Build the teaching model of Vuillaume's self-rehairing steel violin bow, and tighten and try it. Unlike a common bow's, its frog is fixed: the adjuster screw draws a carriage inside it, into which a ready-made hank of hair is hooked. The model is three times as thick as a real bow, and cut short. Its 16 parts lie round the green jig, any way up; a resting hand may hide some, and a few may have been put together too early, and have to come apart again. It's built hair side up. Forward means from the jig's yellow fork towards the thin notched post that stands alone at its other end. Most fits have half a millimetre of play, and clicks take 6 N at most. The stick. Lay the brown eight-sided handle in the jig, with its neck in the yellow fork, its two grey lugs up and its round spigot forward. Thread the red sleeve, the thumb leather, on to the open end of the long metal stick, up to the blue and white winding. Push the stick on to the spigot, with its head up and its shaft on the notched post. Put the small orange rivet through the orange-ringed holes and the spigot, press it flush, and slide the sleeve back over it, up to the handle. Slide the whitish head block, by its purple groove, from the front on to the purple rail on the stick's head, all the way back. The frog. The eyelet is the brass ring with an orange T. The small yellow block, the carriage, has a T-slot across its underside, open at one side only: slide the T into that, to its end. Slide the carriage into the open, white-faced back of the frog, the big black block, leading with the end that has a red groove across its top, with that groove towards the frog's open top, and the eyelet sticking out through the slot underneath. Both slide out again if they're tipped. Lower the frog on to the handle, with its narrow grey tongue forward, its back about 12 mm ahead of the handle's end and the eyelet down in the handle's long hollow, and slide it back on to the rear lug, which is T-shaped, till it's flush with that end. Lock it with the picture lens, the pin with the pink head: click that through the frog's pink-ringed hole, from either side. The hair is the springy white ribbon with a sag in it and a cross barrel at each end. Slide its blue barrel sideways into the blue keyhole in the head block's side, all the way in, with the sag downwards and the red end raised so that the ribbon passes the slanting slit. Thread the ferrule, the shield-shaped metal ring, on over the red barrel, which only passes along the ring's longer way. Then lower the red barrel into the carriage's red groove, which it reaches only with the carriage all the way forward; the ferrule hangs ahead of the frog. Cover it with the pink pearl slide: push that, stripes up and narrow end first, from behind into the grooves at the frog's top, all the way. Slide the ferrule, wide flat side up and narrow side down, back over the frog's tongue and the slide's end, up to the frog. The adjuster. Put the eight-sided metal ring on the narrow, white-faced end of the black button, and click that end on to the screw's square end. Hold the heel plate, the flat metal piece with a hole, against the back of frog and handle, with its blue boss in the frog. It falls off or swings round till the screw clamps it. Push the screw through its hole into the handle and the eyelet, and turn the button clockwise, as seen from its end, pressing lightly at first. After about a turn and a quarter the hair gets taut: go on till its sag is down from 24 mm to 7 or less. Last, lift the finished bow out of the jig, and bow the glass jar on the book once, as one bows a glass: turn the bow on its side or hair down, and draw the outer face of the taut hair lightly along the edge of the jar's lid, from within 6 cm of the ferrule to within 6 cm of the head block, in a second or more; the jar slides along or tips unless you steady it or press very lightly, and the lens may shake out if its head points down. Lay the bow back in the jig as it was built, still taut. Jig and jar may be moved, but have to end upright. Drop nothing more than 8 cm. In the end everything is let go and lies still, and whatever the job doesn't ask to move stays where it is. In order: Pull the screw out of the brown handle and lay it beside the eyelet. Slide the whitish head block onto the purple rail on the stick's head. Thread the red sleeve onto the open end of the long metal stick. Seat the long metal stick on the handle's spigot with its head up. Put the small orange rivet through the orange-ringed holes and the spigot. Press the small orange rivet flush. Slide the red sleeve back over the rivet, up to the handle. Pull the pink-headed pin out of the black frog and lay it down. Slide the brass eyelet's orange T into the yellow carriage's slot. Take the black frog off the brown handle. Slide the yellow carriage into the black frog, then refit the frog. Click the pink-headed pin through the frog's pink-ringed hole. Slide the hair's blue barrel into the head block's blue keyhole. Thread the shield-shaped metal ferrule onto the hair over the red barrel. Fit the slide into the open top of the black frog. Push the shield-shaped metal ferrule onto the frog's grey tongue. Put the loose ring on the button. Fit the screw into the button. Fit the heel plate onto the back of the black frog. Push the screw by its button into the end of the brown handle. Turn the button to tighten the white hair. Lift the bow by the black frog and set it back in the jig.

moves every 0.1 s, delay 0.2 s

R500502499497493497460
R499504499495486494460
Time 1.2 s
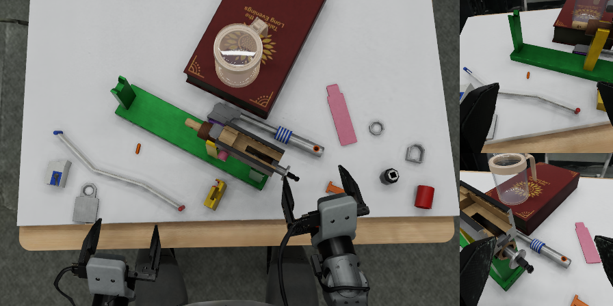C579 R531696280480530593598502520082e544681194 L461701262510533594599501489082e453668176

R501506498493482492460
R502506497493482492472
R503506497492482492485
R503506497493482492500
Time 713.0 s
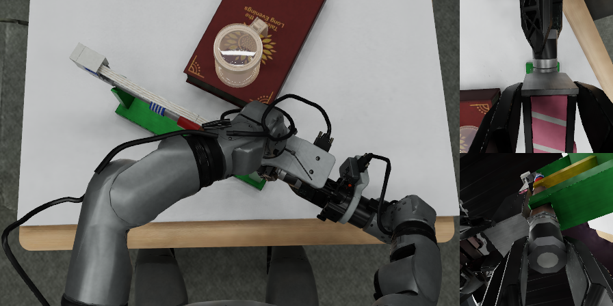C579 R525712282412499547480591465027e560679241 L519701284522597489451501413042e474637266

R500499502500501500505
R502499503
R502498503
R503497503
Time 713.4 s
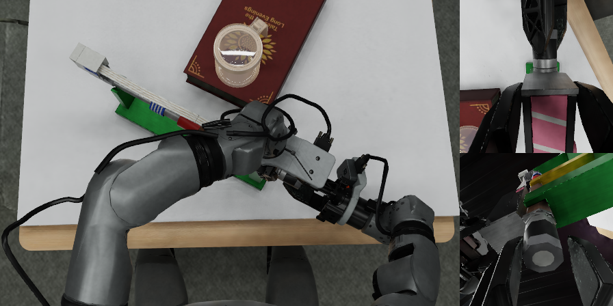C579 R524713281411499546480590462036e559679240 L519701284522597489451501413042e474637266

R503498503522502490500
R503498503542503480500
R503497505556503472500
R502495508559502469500
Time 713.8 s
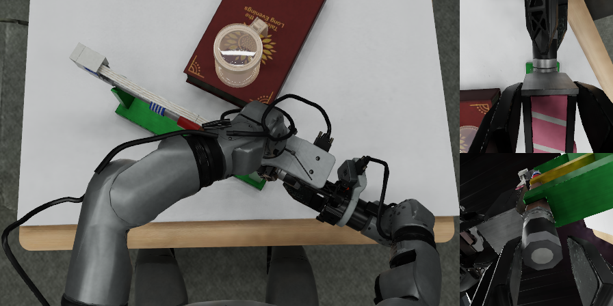C579 R524713280412498547488597481036e561680236 L519701284522597489451501413042e474637266

R502495508560502468500
R503494507561503469500
R503493507562502470500
R503492506562502470500
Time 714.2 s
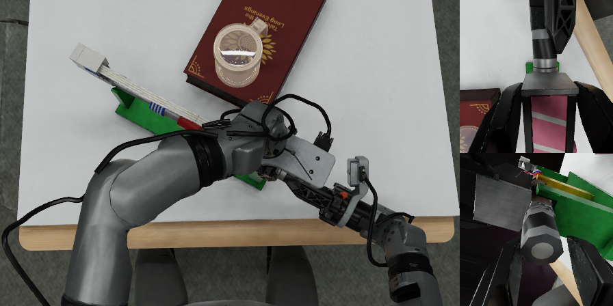C579 R524713280412500547524586545036e561682226 L519701284522597489451501413042e474637266

R504494504561502469500
R505497501560503469500
R505498500560503468500
R505498500559502468500
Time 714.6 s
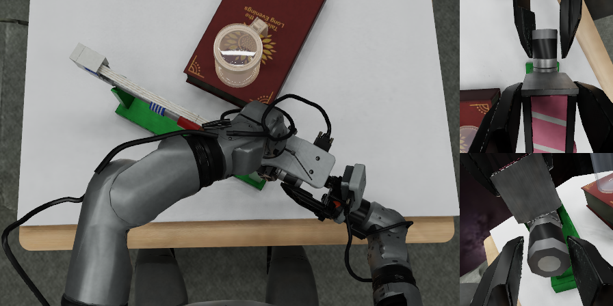C579 R523712281412497547545524586036e556685225 L519701284522597489451501413042e474637266

R505499498538502478500
R505502495517502489500
R504501496505501496478
R504499499503501499478
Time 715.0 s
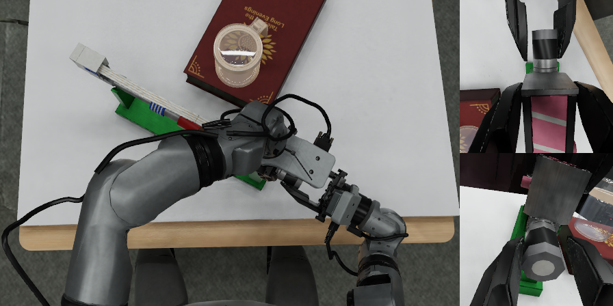C579 R523711282411497546545469584036e551687231 L519701284522597489451501413042e474637266

R502499500502500499487
R502499500502501500487
R502498500501501500487
R502499501
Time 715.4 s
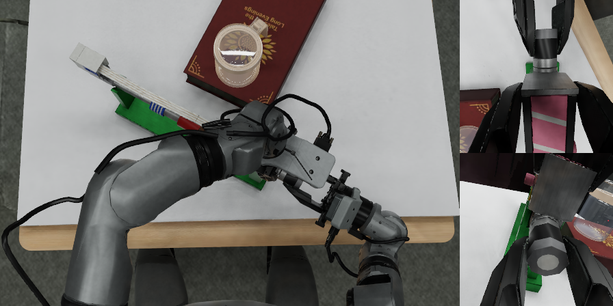C579 R524711281412498547545467583028e551687232 L519701284522597489451501413042e474637266

R500499501
hold
hold
hold
